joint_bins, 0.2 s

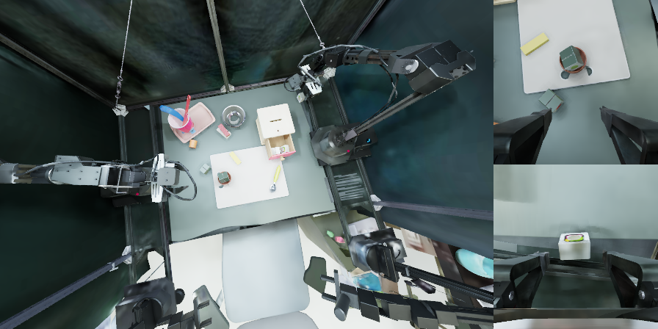R joints -77 3 35 0 52 -82, 301 -396 45, 0 0 -100, 99 11 0, 60. L joints -13 -41 49 2 52 -4, -43 224 185, -9 -50 -86, -98 17 0, 53. Camera -122 3 715, 16 -3 -99, -20 -98 0

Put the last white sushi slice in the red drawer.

128 132 130 128 122 128 254 128 128 128 128 128 128 220
